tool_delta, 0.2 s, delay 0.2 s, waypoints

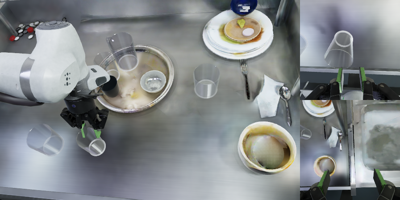R 401 317 297, 6 87 48, 99 0 -12, 87. L -282 608 355, -9 98 -20, 99 7 -11, 35. Camera 721, -13 79 59, 99 17 0

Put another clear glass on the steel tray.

R500500500500500500501 L505502524500500501499
